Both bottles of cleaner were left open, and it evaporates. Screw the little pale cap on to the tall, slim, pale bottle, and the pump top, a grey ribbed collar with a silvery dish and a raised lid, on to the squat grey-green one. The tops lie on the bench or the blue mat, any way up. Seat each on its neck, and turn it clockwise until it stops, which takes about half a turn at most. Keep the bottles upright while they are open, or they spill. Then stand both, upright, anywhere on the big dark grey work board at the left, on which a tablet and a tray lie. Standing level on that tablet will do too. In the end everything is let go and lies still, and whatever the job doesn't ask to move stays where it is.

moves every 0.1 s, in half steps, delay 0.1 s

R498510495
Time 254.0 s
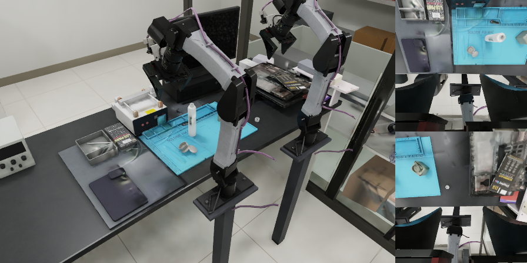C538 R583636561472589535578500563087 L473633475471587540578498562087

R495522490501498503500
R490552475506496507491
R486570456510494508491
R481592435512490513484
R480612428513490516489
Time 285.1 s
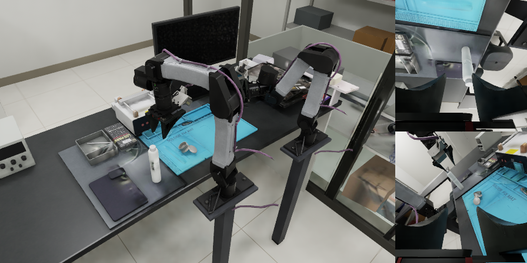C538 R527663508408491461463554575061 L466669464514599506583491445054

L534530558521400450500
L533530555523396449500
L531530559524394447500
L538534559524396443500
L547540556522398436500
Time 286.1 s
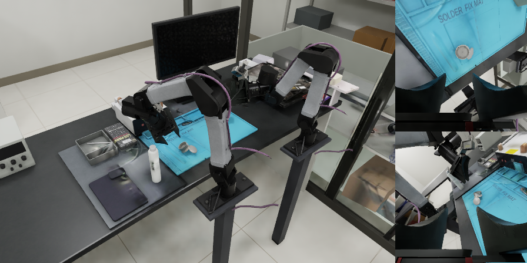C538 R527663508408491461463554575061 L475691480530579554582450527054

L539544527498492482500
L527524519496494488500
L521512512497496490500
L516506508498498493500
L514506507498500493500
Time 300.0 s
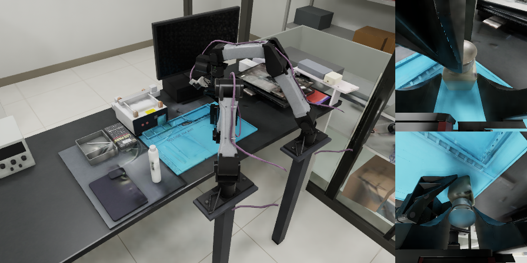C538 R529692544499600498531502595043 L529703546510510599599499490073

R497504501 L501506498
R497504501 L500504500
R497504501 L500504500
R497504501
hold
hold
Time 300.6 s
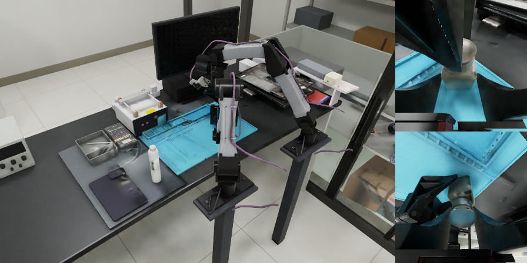C538 R529692544499600498531502595043 L529704546511511599599499489073

hold
hold
hold
hold
L500502500501500498460
L500502500501500498460
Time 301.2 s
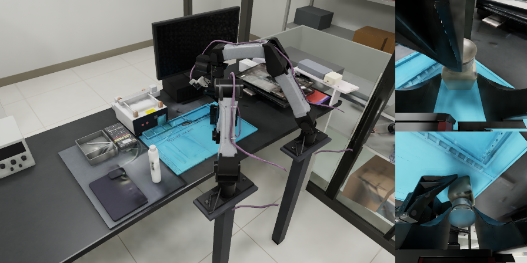C538 R529692544499600498531502595043 L529704546512511599599498488055

L500500500501500498460
L498500499500498500460
L498500499500498500460
L498500499500498500460
R500510500
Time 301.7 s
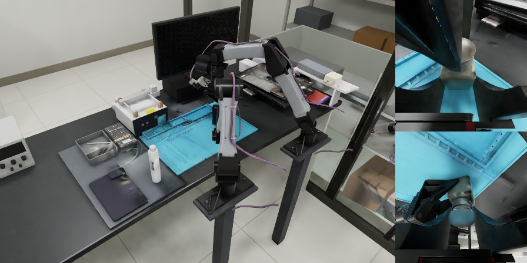C538 R529692544498600498531502595043 L529704547512511599599498488053

R500516500
R502518501498538499490
R504522501496578499490
R506522502496612499490
R506518502494628498490
R506514500494636500490
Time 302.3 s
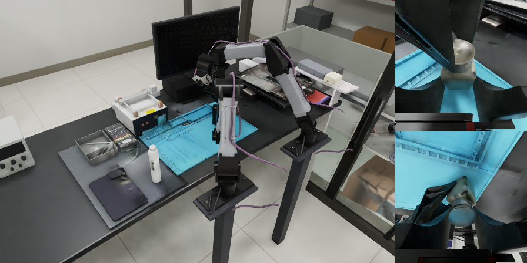C538 R529693545496600500566502575043 L529704547512511599599498488053

R506514500494640498490
R506514500493644497490
R507514498493646497490
R505514498493646497490
R505514498491646497490
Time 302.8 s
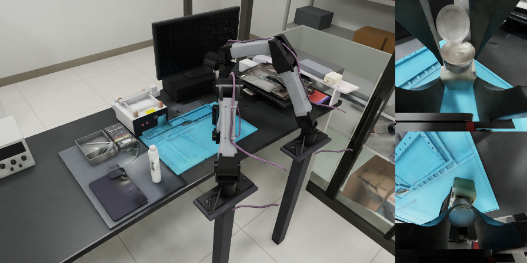C538 R530693547495600502600505494044 L529704547512511599599499488053

R503514497493608495490
R501512498493572495490
R501512498496542494490
R501512498496526494490
R501512498498520495490
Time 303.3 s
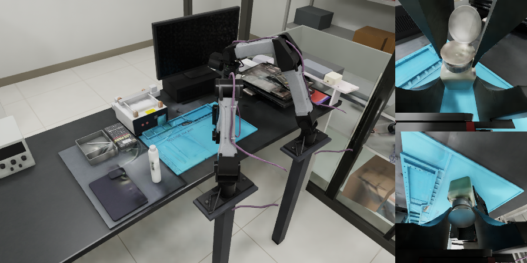C538 R531693547496600502593504463043 L529704547512511599599499489053

R503512499498516495490
R502512501498514495490
R502512501497512497490
R503512499497512497490
R503512499498512495490
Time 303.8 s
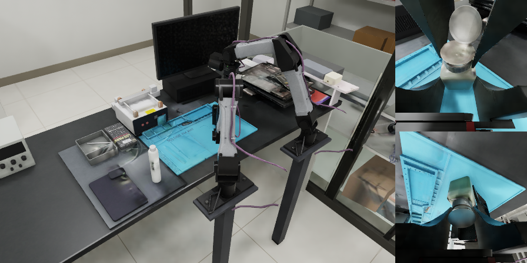C538 R531693547496600502592504461043 L529704547511511599599499489053

R503512499498512495490
R503512499497512497490
R503512499497512497490
R503510497497538497490
R505506498497562497490
R506508496495584496490
R506508496495596496490
R505508498495576496490
R506508500496554494490
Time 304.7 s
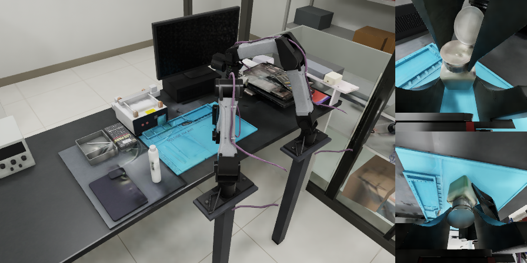C538 R532693546497600503574505433044 L529704547513511599599500487053

R504508501495542496490
R502508501495538496490
R502508501495536496490
R500506500494534498490
R500506500494534498490
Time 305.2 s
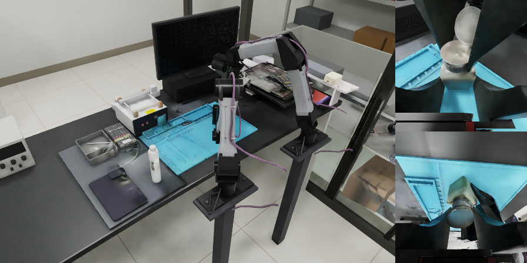C538 R532693546497600503572504431044 L529704547513511599599500487053

R500506500494534498490
R501508498495534496490
R501506498495534496490
R500506500494534498490
R500506500494534498490
R501506498494534498490
R500504500495518496514
R499500502495504496511
R497500501497504497519
R497494503498500499509 L501500498500504506490
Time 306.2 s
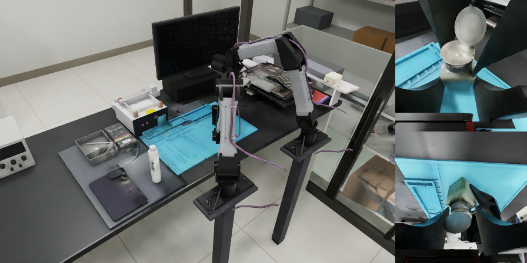C538 R532695546498600503571503430057 L529704547510510599599495491053

R497490503498502499506 L503500499501506509490
R497490503 L503500499501506509490
R497490503 L503502499501506509490
R497490503 L504500500501506509490
R493474506499500502500 L503500499500506506490
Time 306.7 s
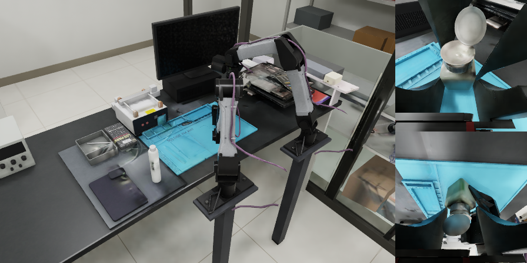C538 R532695546499600502571502430063 L529704546510511599600497491053

R493456506501498503500
R494420511503492503500 L504492501
R496390511503488503500 L504486501
R510382531507478503500 L501470498
R527394548511472500500 L500452496
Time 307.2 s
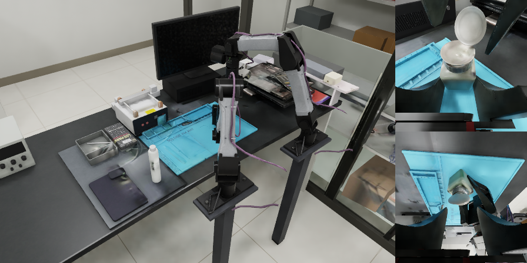C538 R532677547500600501574501433063 L529704546511513599599499489053

R560428569515464493500 L475438480505496498490
R582452584522458487500 L451424467511488500490
R578472572521460484500 L412426444513464499490
R563480555518466485500 L388436428515446501490
R538486529512476490500 L368454414513424500490
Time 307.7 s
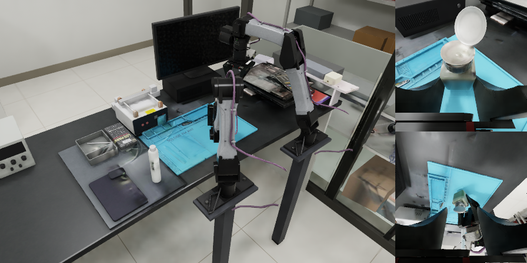C538 R544667561502599510586503450063 L516698531494517598600500506053

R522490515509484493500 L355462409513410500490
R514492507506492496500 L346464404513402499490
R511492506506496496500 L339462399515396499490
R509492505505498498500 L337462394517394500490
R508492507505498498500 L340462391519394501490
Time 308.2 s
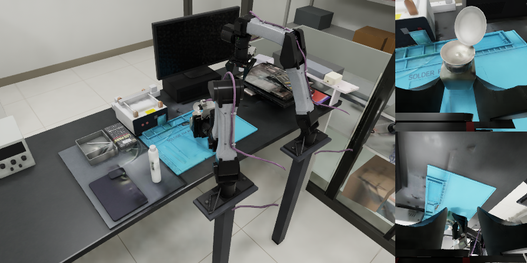C538 R546667562504599512589502454063 L490697512445517582583504555053

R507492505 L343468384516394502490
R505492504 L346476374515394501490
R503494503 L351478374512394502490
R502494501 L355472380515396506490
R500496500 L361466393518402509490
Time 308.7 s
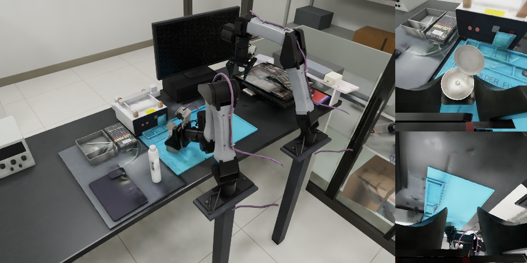C538 R546666563505599513589502455063 L461697486406517530532506595053

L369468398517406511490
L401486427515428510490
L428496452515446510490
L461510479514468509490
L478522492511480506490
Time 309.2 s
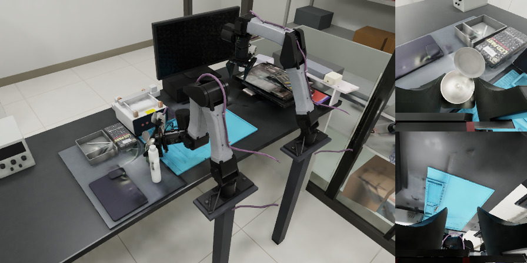C538 R546666563505599513589502455063 L443696471401512488488502599053

L488528498507490505490
L492536499502494501490
L493542502
L497550503498500493490
L499552504496502492490
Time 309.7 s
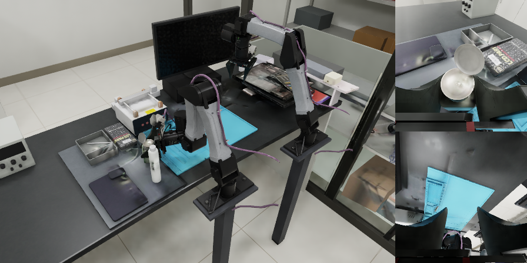C538 R546666563505599513589502455063 L442696469402507481481496598053

L500554506497504490490
L500554506495506490490
L502552507496508488490
L502552507496510488490
L502552507496510488490
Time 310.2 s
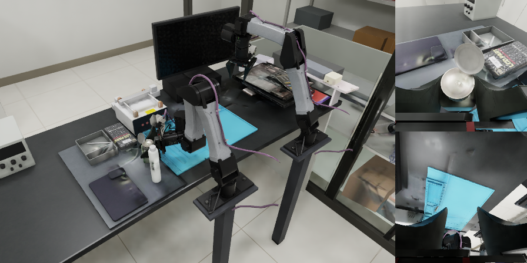C538 R546666563505599513589502455063 L442696469402506479479495598053

L502552507496510488490
L502554507496510488490
L502554507496510488490
L502554507496510488490
L502552507496510488490
L502552507496510488490
L502552507496510488490
L502552507496510488490
L502552507496510488490
L500500500500500500490
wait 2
L500504500
L500500500
L500496500
L495490496
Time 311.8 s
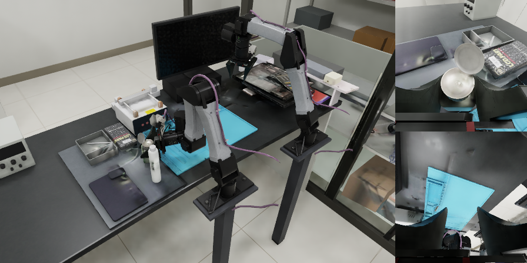C538 R546666563505599514589502455063 L442696469402506480480497598053

L489484494
L474484488
L461484485
L460486492505500504490
L466490500504502506490
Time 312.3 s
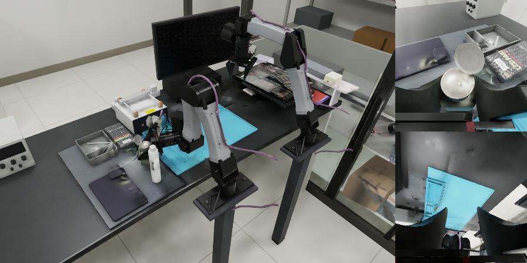C538 R546666563505599514589502455063 L438696465403508478478498598053

L475496510504504506490
L480502514504502506490
L484504515
L486506516
L486506514
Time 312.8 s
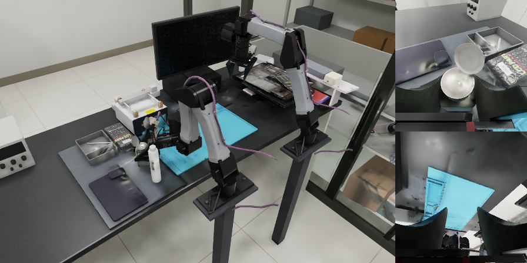C538 R546666563505599514589502455063 L436696465403506478478498598053

L488506515
L489506513
L489506513
L489506513
L491506512
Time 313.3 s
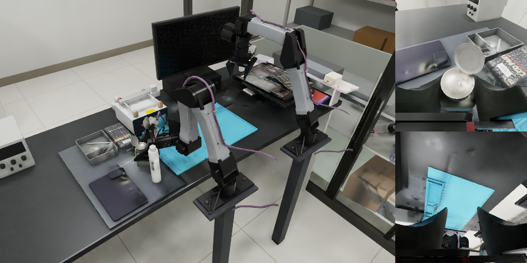C538 R546666563505599514589502455063 L436696465403505478478498597053

L493506512
L496506511
L496506511
L497506509
L497506509
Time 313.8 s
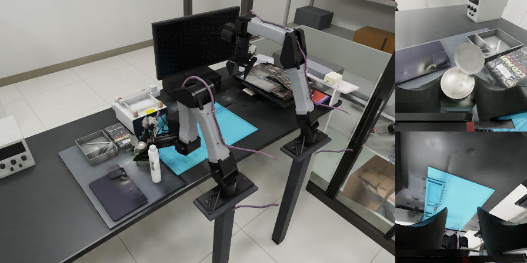C538 R546666562504599514589502455063 L435696465403505477477498597053

L497506509
L497506509
L497506509
L497506509
L498506510
L498506510
L498506510
L498506510503504499534
L498506510503504499534
L497504507504504500529
L496488505505500504500
L497486501
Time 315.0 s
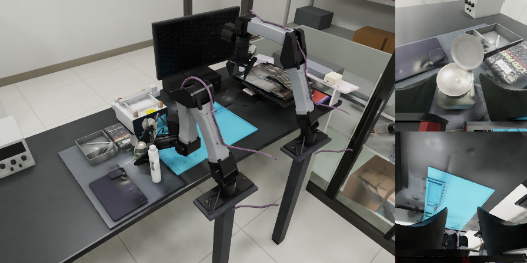C538 R546666562504599514589502455063 L435699467402507481480498598086

L498486499
L498486499
L503478499
L507470498
L528448500
L549434501500502500500
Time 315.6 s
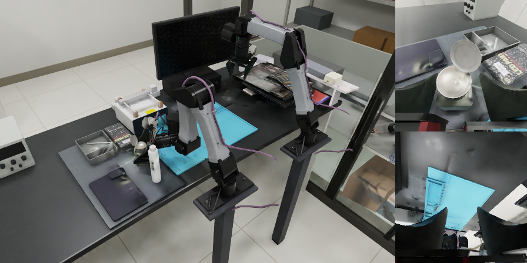C538 R546666562504599514589502455063 L435695467402507480480497598086

L586434509502506501500
L610442513504510501500
L624456516502514501500
L624460512502516501500
L595468503502512501500
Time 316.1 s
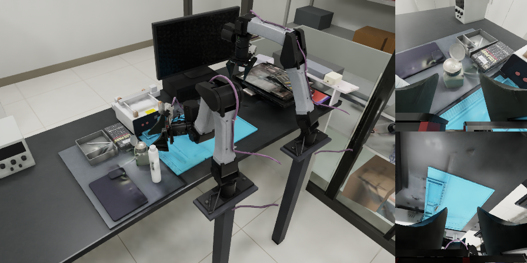C538 R546666562504599514589502455063 L457681475400507495495497600086

L568476495503506503500
L537494488
L522508482
L512514479494496498500
L511514481494498498500
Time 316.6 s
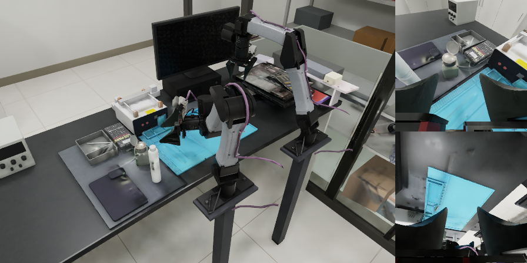C538 R546666562504599514589502455063 L462678475400506497497495600086

L510510485
L509510486
L508508490
L505504493
L501502496
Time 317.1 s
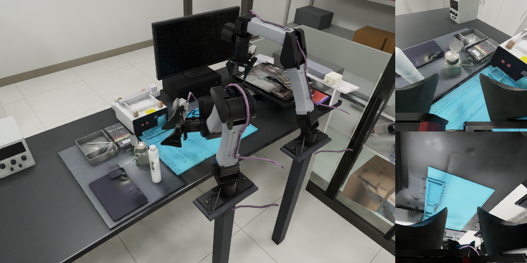C538 R546666562504599514589502455063 L464679474400506497497495600086

hold
hold
hold
hold
hold
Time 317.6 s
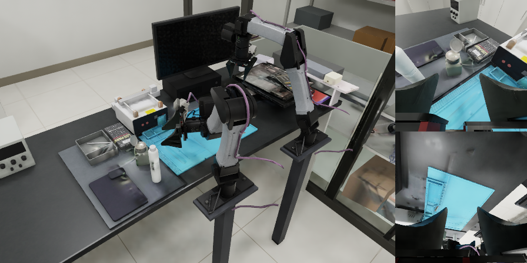C538 R546666562504599514589502455063 L464679474400506497496495600086

hold
hold
hold
hold
hold
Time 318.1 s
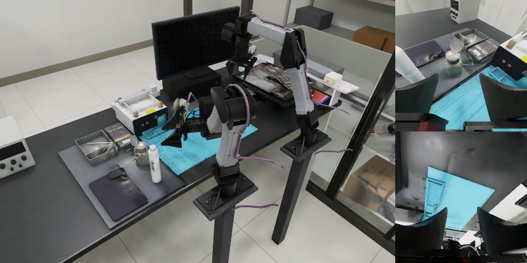C538 R546666562504599514589502455063 L464679474400506497496496600086

hold
hold
hold
hold
hold
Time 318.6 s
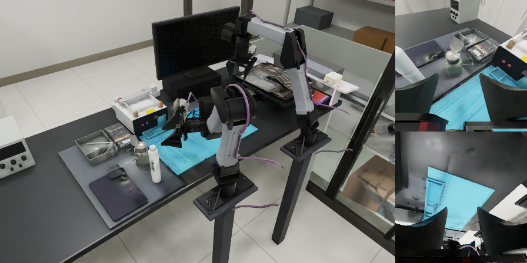C538 R546666562504599514589502455063 L464679474400506497496496600086

done
